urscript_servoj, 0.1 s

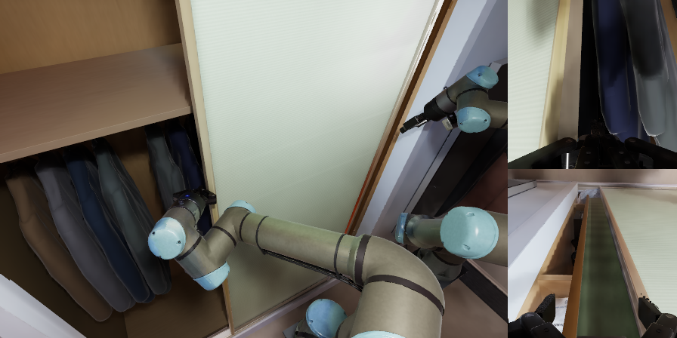R joints 45 -127 111 -95 -70 -41, 372 -357 1418, 47 1 -88, -1 100 0, 88. L joints 121 -101 119 -151 -142 40, 449 484 1415, 77 -45 -46, 50 87 -1, 0. Camera -155 615 2063, 64 -34 -69, -47 -88 0
servoj([0.7827, -2.2228, 1.9420, -1.6602, -1.2279, -0.7229]) # right
rq_move(0) # right
servoj([2.1126, -1.7603, 2.0750, -2.6403, -2.4733, 0.7058]) # left
rq_move(254) # left

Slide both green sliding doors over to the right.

servoj([2.0869, -1.7744, 2.0874, -2.6499, -2.4668, 0.6977]) # left
rq_move(255) # left
